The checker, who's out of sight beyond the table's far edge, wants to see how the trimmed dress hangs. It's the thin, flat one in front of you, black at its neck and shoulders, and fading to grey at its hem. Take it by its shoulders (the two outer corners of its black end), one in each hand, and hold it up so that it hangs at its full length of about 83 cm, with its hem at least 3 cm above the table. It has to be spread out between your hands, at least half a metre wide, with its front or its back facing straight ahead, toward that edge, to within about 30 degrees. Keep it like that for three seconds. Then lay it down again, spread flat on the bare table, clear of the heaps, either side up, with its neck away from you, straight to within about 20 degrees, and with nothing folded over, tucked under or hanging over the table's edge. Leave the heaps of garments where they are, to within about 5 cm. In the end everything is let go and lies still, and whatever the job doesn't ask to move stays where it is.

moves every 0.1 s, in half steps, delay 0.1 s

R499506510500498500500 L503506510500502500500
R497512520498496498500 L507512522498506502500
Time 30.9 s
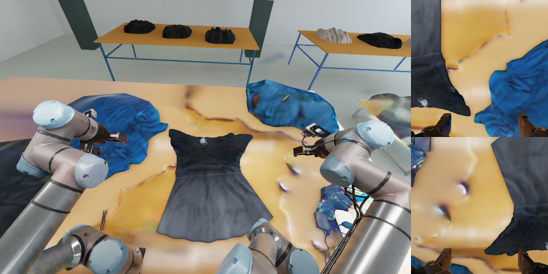C546 R611642363500587548400499502088 L404638375505586550400502505087

R493528552496488496500 L517530551496514504500
R489544581492482496500 L527546581494522508500
R483562615490474495500 L537564612491532511500
R478576640488468493500 L544578638489540513500
R475584658485466491494 L549586655489544515494
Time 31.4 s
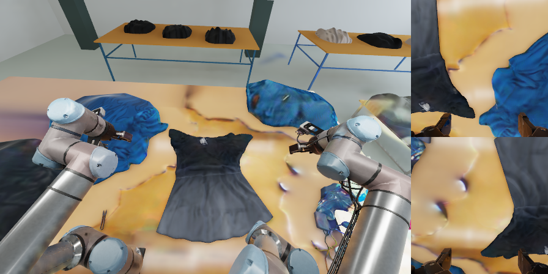C546 R610646372498589546400500495088 L407643384506588548401499514087

R474590666485464489494 L552592665489548515494
R472592672483462489492 L554596671489548515493
R472594674483462489490 L554598673489548517490
R470594676483460489494 L554598673489548517500
R470594676483460489500 L554598673487550517500
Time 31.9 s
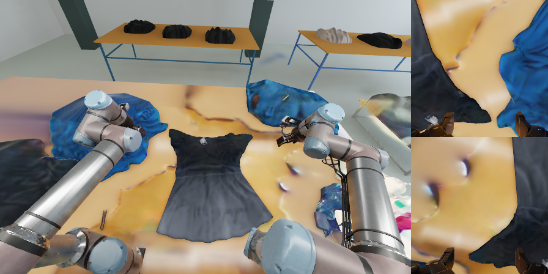C546 R606659397495592538403504476081 L415656408510591540408493538081

R470596676483460489495 L554598673487550517495
R472596676483460489500 L554598673487550515500
R472596676485460489500 L554600673487550515500
R472596676485460491500 L554600673487548515500
R472596676485460491495 L554600673487548517500
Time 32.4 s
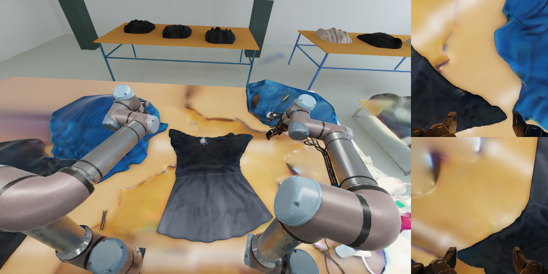C546 R602673423493596528410507456076 L423671434511594531421489561076

R472596674483460491500 L554600673487548517500
R472600672483460489494 L554604671487550517494
R474602670483460489494 L556606671487550517494
R474608668483460489495 L554612667487550517493
R473614664483460489500 L554618663487550517490
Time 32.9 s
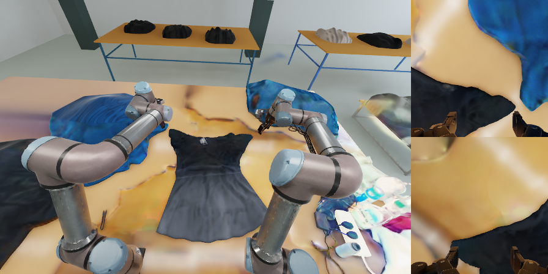C546 R599687449494598519422507438071 L431686460509597522440488579073

R475620660483460489500 L551624657487552517500
R475626654483460489500 L549630653487552517500
R477632648483460489500 L547638648487552517500
R476638644481460489500 L546644644487552517500
R479628625483464491500 L539634626487546515500
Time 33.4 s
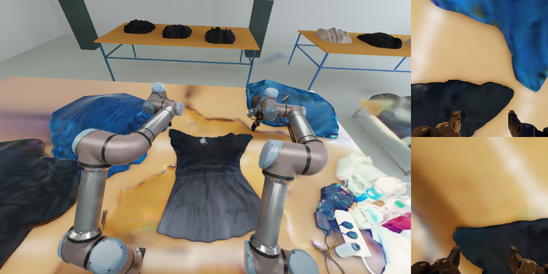C546 R595705474496599509437505423068 L439704484505599513465490593065

R482618609485466491500 L534622608489542513500
R485592581490474493500 L527596581491532511500
R489572559492480494500 L519574559494524508500
R492546537494488496500 L512548537496516504500
R495528520496492498500 L507530522498508502500
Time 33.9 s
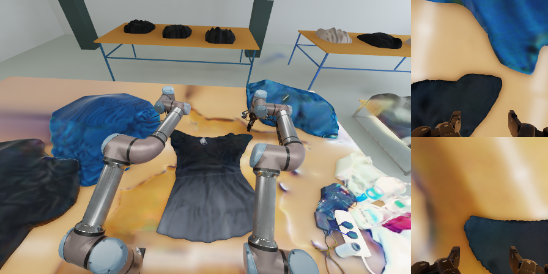C546 R593720489500600502450502413068 L444720500501600507484493599065

R497516510 L505516512
R496510504 L502508506
R498506502 L502506502
R498506502 L502504500
R498504500
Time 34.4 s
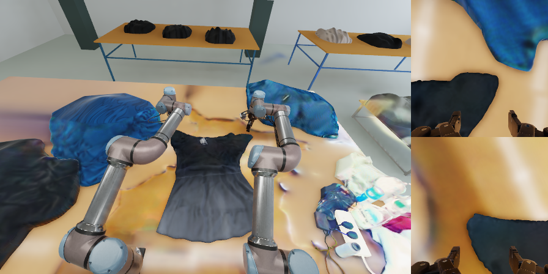C546 R593723491500600501452501412068 L444723502501600507487494599065

hold
hold
hold
hold
hold
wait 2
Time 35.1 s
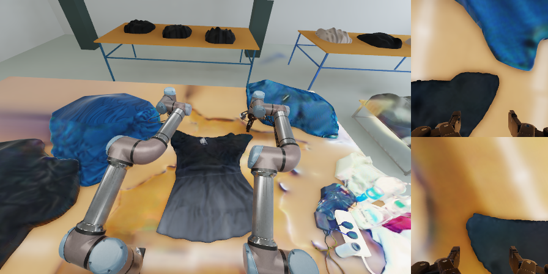C546 R592724491500600501452501412068 L445724502501600506487494599065

R500496502
R500496502
R500494502
R498506500 L498506502
R496518500 L498518502
R492550498 L494548502
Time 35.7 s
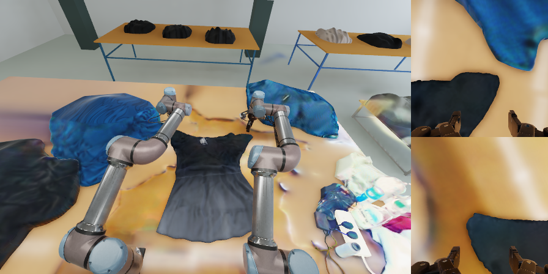C546 R593723491500600501452501412068 L445724502501600506487494599065

R486578497 L492578500
R486592497 L492594500
R486598497 L492602498
R490590499 L494594498
R494582498 L496584498
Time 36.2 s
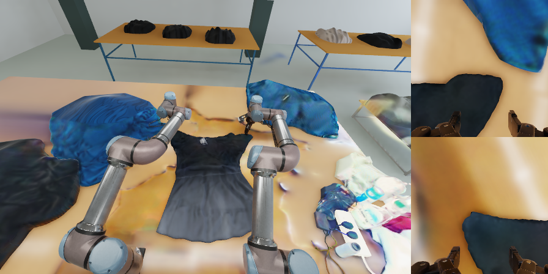C546 R591733491500600501452501412068 L444733502501600507487493599065

R496570498 L496566498
R498554498 L496550498
R498538496 L498534500
R500526496 L498522500
R500520496 L498516500
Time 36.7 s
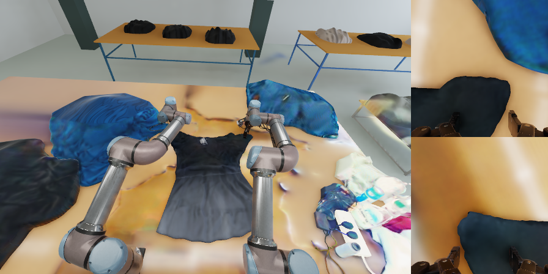C546 R590741491500600501452501412068 L444742502501600507487493599065

R500514498 L498512498
R500512498 L498508498
R500510498 L498508498
R500508498 L498506498
R500504498 L498504498
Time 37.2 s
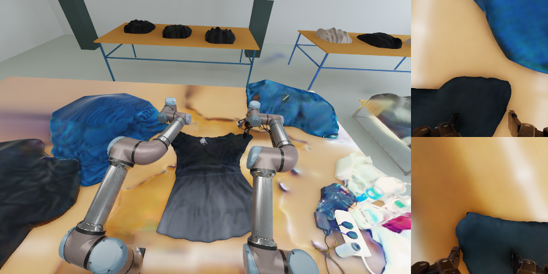C546 R590743491500600501452501412068 L444743502501600507487493599065

hold
hold
R500498500500502500460 L500500500498500500460
R500498500500502500460 L500500500498500500460
R500498500500502500460 L500500500498500500460
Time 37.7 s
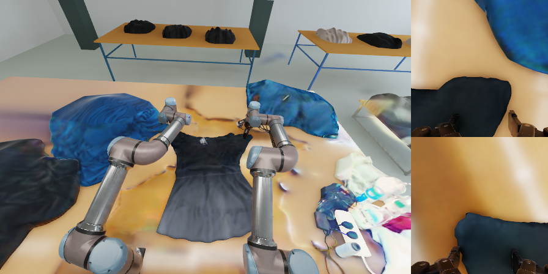C546 R590744491500600501452501412068 L444744502501600506487494599065

hold
R502498502500500500460 L498502500500500502460
R502500500500500500460 L498504498500500502464
R500504498498500500472 L500500498498500502475
R500502500500500500472 L500498500500500502475
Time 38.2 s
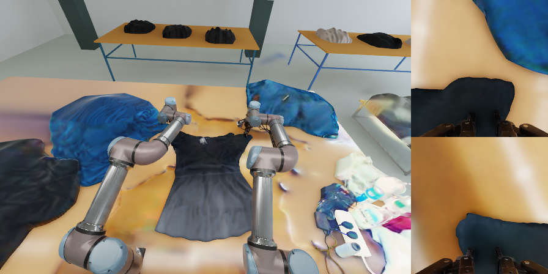C546 R590743491500600501452501412025 L443743502501600507487494599019

R500504498498500500478 L502500496498500500487
R496506496498500502491 L504498500500500500492
R498504498498500500491 L504498500500500500492
R498504498500500500491 L504498500500500500492
R498504498 L504498500
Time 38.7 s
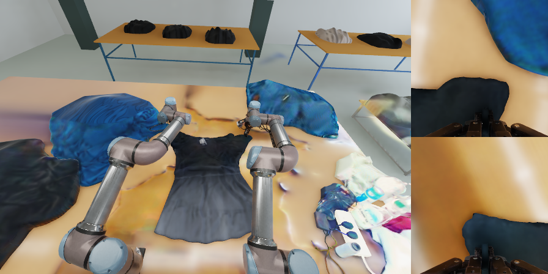C546 R591743491500600501452501413009 L443743502500600506487494599009

R498502500 L504498500
R498502500 L504498500
L504498500
L504498500
L504498500
L504498500
L504498500
L504498500
L504498500
L504498500
L504498500
L504498500
L504498500
L504498500
L504498500
L504498500
R496486496502498502491 L504486496502500500491
R496474494506498500491 L504472494506500500491
R495436484516498499491 L503436484514500499492
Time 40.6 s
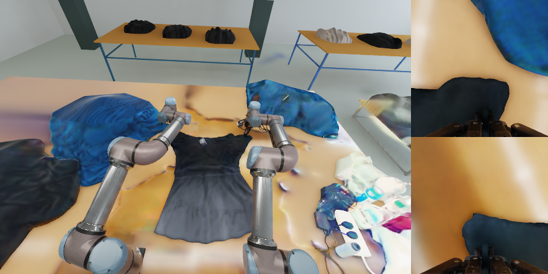C546 R591743491501600501452501413009 L443743502500600506487494599009

R495402478526498498491 L503398476524500497492
R494358472536500498491 L502352470534500496491
R494326464544500497491 L500318462542500496491
R494306458550500497491 L499298456548500495491
R493294454554500497491 L499286452550500495492
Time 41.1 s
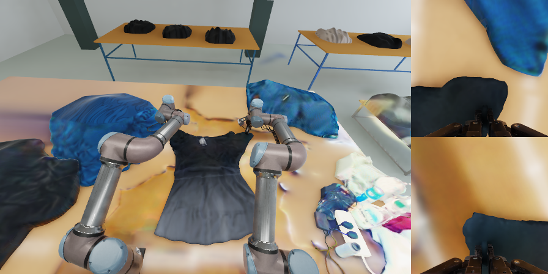C546 R590729488501599515452513413009 L442729498501598518487482597009

R493288452554498497491 L497280450552500495491
R493286452556498497491 L497278448552500495491
R493286448554498497491 L495278444550500497491
R495286446554498497491 L495278442550500497491
R493286442550500497491 L494280438548498497491
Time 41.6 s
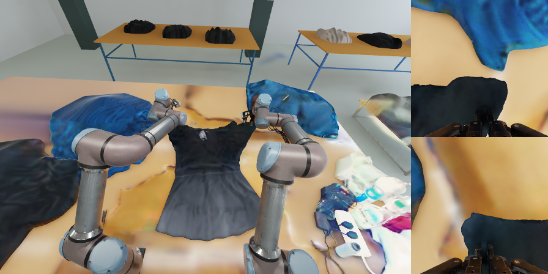C546 R589698481503591541453538420009 L442698491503590542486458590009

R494288438548500497491 L494280434546498495491
R492290432546500497491 L494282428544498495492
R494290428544500497491 L494284424542500496492
R491294422540500498491 L493286418540500496492
R491294418538500498491 L493288414538500496492
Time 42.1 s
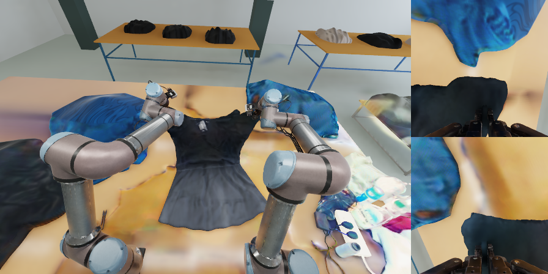C546 R588667472504578562454556432009 L441667481504578562485439578009

R493296414536500498491 L493290410536500498492
R493298412534500498491 L491290406534500498492
R493298410534498498491 L490292404534500498492
R493300410532498496491 L490292404534498498492
R493300408532498496491 L490294402532498496492
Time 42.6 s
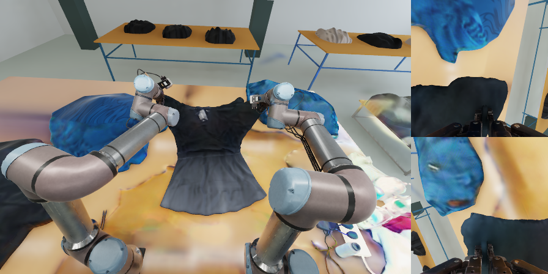C546 R586637459504566575455568443009 L439637469504566575484426566009

R493300406532500496491 L490294402532498496492
R493300406532500498491 L490294400532500496492
R492300404530500498491 L488296401532500496492
R492302404530500498491 L488296399530500498492
R492300402530500498491 L488296399530500498492
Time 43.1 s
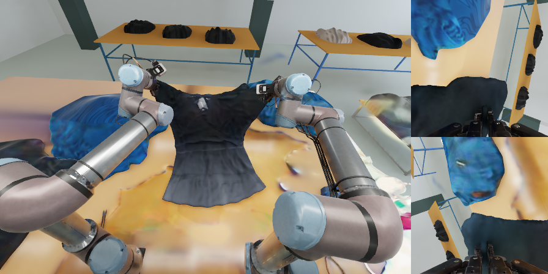C546 R585608446505553585456577454009 L438608455505553585483417553009

R492300400530500498491 L488294397530500498492
R490300400528500498491 L488294395530500496492
R490300398528500498491 L488296395528500496492
R490300398526500498491 L488296393528500496492
R492302396526500498491 L488296393528500496492
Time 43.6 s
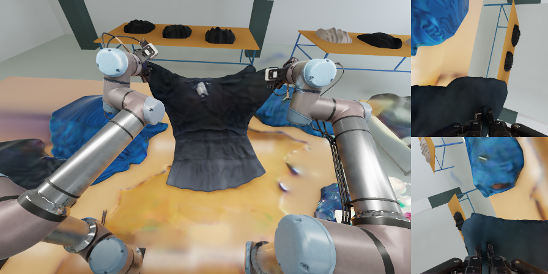C546 R584578431505540592456583466009 L437579440505540591483410541009

R492302396526500498491 L488296391528500496492
R492308398526500498491 L486302393526500498492
R492314400526500498491 L486308397526500498492
R491332408524500499491 L486326405522500499492
R491346416522500499491 L487342413520500497492
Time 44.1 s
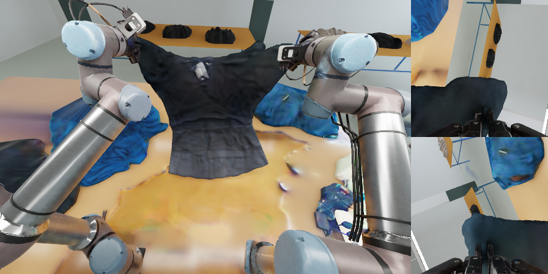C546 R582550417505528596457587477009 L436550425505528596482406528009

R494370430518500499491 L488368427518500497492
R495390440514500499491 L488388437516500497492
R495416454510500499491 L489414451512500497492
R496436464508500500491 L490434461510500497492
R499458476506500500491 L492454472506500498492
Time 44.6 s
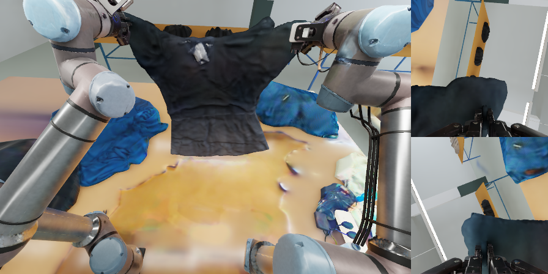C546 R581532408505520598457589484009 L435532416505520598482404521009

R499472484 L493468480
R499482488 L493478486
R500488492 L493484488
R500492494 L493488490
R500494494 L494490492
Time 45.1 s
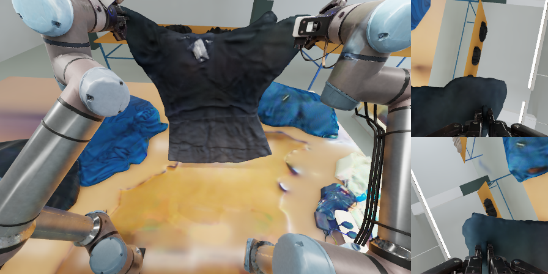C546 R581528406505518598457589486009 L435528414505518598481404519009

R500494494 L496492492
R500496496 L496492494
L498496496
hold
hold
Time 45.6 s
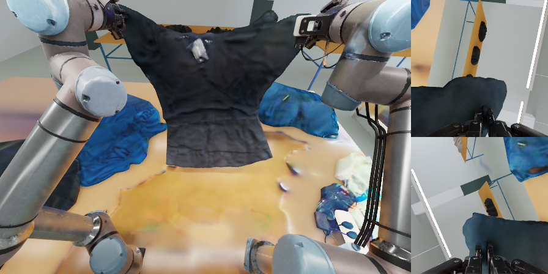C546 R581527405505517598457589486009 L434527413506518598481404518009

hold
hold
hold
hold
hold
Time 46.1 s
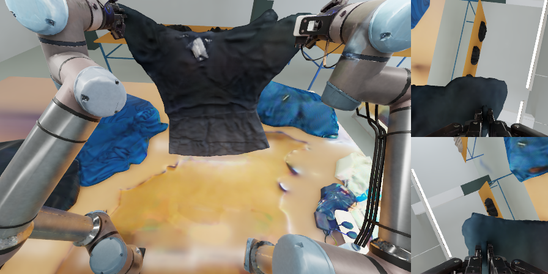C546 R581527405505517598457590487009 L434527413506518598481404518009

hold
hold
hold
hold
hold
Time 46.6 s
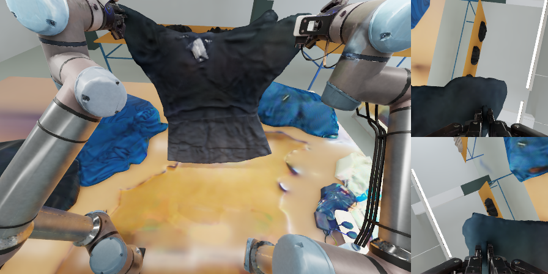C546 R581527405505517598457590487009 L434527413506518598481404518009

hold
hold
hold
hold
hold
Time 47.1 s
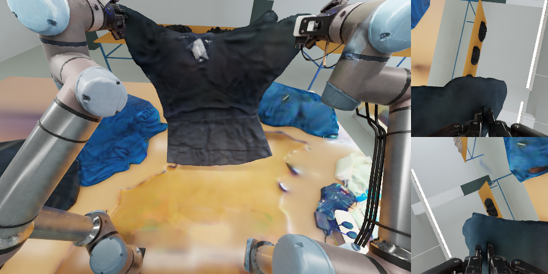C546 R581528405505517598457589486009 L434527413505518598481404518009

hold
hold
hold
hold
hold
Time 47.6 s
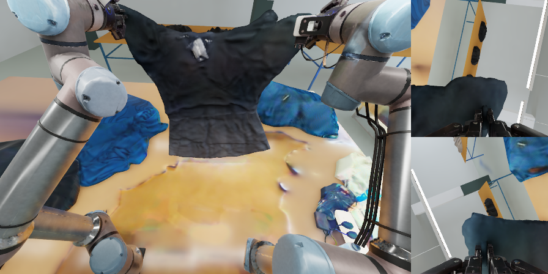C546 R581528405505517598457589486009 L434527413505518598481404519009

hold
hold
hold
hold
hold
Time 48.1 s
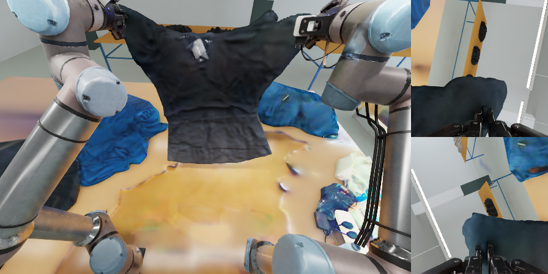C546 R581528405505517598457589486009 L434527413505518598481404519009

hold
hold
hold
hold
hold
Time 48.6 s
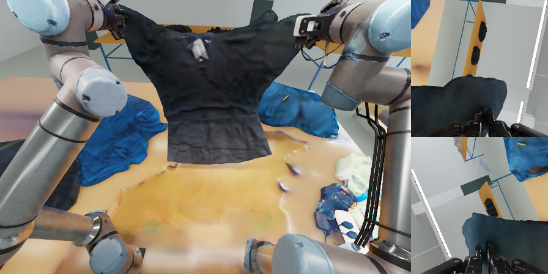C546 R581528405505517598457589486009 L434527413505518598481404518009

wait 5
R497504482494500500491 L497504482496500500492
R496508464490500501491 L496508464490500501492
R491522410474500502491 L491522412474500502492
R486532363460500500491 L484534365460500502492
R482544325448500501491 L482544329448500503492
R485536353456500503491 L480538355456498503492
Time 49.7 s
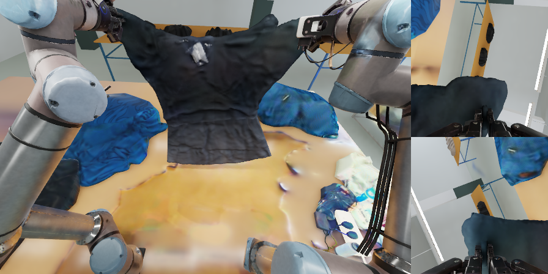C546 R580530396505527596457588478009 L434529404506527596481406528009

R483542339452500503491 L479538353456498505492
R487530383466500502491 L477532383466498504492
R487552379460500502491 L479552377460500504492
R489572372454500503491 L480574371454500505492
R498604434462500502491 L492596424462500504492
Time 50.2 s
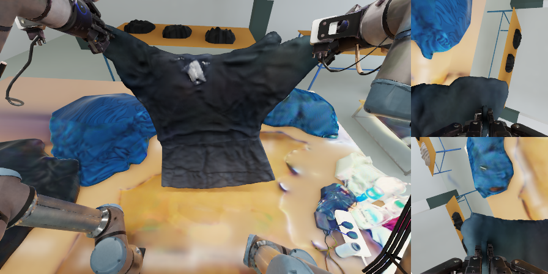C546 R578536375505548588456580458009 L432535383505548587482414548009

R502588462472500502491 L494590464472500504492
R509606525484500501491 L506610528482498503492
R518618575492500500491 L513622579492498500492
R523632613 L521638617
R526644637502500500491 L524648643502500500492
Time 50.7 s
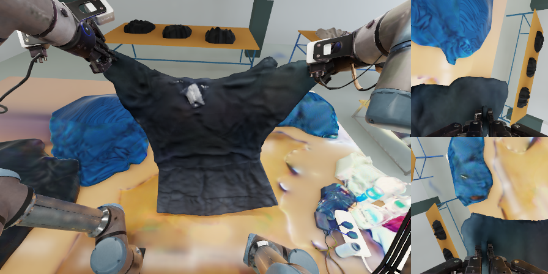C546 R579551372504560580456573448009 L432550379504560580483422560009

R527652651 L523654657
R527656659 L524656663506502502492
R527658661504500500491 L524658667506502502492
R529658661 L526660667
R529660661 L526662665
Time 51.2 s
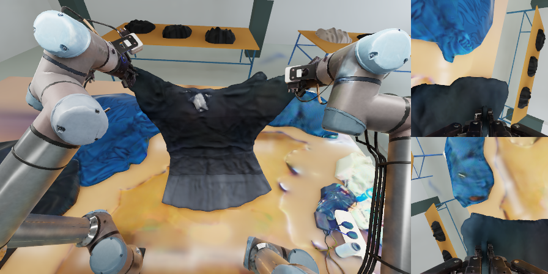C546 R583573395504559581456574449009 L437572402505559581483421559009

R529662657 L528666663
R531664654 L527668659498500500492
R531666654496500500491 L529670657
R531666652 L529670655494500500492
R531666652 L529670655494500500492
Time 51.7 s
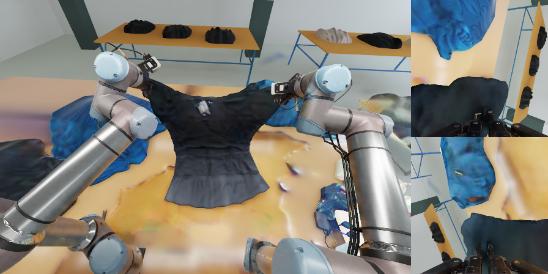C546 R588597419504558581456574449009 L441596427505558581483420558009

R531668652494500500491 L529670655494500500492
R531668652494500500491 L531672654494500500492
R531668652494500500491 L531672654494500502492
R531668650494500500491 L531672654494500502492
R531670650494500500491 L533672652494500502492
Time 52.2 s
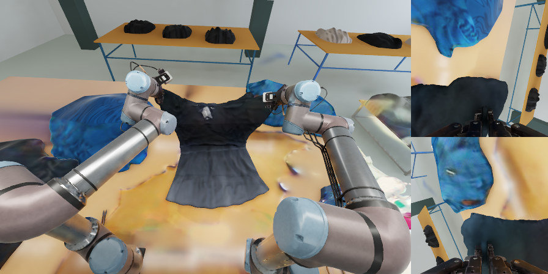C546 R593622442504560580456573447009 L446621450505560580483422560009

R533668652494500500491 L533670654494500500492
R533666652 L533670652494500500492
R533668652494500500491 L533672652492500500492
R531668650492500500491 L531672650492500500492
R529672647488500501491 L531676646488500501492
